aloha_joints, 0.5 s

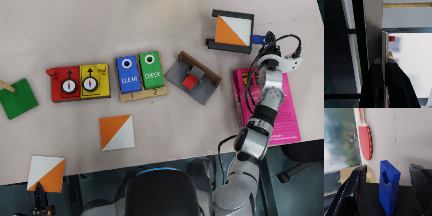R joints -53 -33 -32 59 89 18 -21, 455 -354 70, 88 -23 -42, -41 8 -91, 47. L joints 28 23 47 35 -85 54 -62, 96 361 2, 99 11 0, 0 0 100, 3. Camera 81 0 921, 22 -2 -97, -10 -100 0
[0.497, 0.407, 0.814, 0.618, -1.476, 0.950, -1.080, 0.04, -0.932, -0.568, -0.551, 1.035, 1.559, 0.307, -0.363, 0.56]

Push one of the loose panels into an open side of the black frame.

[0.497, 0.407, 0.814, 0.618, -1.476, 0.950, -1.080, 0.00, -0.933, -0.569, -0.550, 1.038, 1.555, 0.309, -0.357, 0.00]
